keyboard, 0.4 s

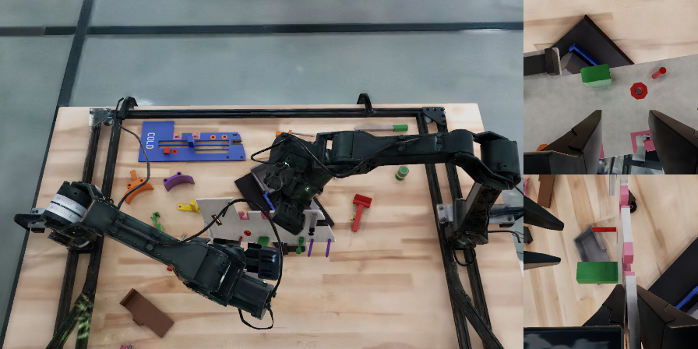R 25 876 317, -51 80 -30, 23 47 85, 6. L -44 882 254, 28 78 56, -96 20 20, 31. Camera 1041, -1 90 43, 100 1 0

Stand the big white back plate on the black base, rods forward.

R> d11 r4 s20 k6 e2 l4 x6 L> a10 r7 s4 i1 e7 j3 x1
